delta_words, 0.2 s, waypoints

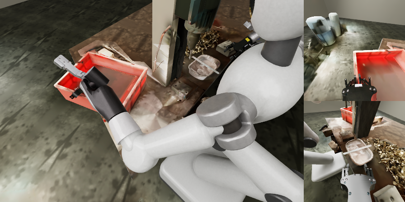R 484 668 858, -78 57 -26, -34 -4 94, 61. L -383 664 543, -67 68 30, 39 -2 92, 10. Camera 788, 0 81 59, 100 0 0

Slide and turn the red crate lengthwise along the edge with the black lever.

R right 0 tipaway 0 open 1 L right 9 down 1 near 40 tipnear 1 ccw 3 close 10
